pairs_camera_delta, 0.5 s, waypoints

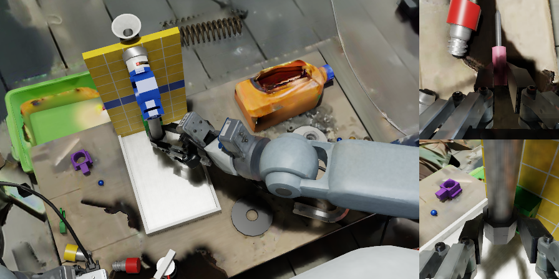R -100 -8 969, -77 -17 61, 45 -83 34, 34. L -189 288 926, 40 24 89, 28 89 -36, 13. Camera 984, 0 -38 -92

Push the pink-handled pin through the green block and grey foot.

R: position x=+0 y=+0 z=+0 rotation rx=+0.2 ry=-0.3 rz=+0.1 grip=-34 | L: position x=+0 y=-6 z=-15 rotation rx=-0.1 ry=+0.1 rz=-0.2 grip=-13
